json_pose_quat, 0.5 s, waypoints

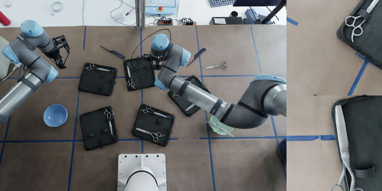R 681 -93 59, 21 1 -98, 2 100 1, 56. L 654 467 111, 0 0 -100, -90 -43 0, 72. Camera 149 1 1041, 29 -1 -96, -3 -100 1
{"right": {"position": [0.681, -0.093, 0.059], "rotation": [0.104, 0.011, 0.994, 0.005], "gripper": 0.056}, "left": {"position": [0.654, 0.467, 0.111], "rotation": [0.002, -0.846, 0.533, 0.000], "gripper": 0.072}}

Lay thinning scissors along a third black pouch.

{"right": {"position": [0.680, -0.058, 0.057], "rotation": [0.108, -0.007, 0.994, 0.006], "gripper": 0.046}}
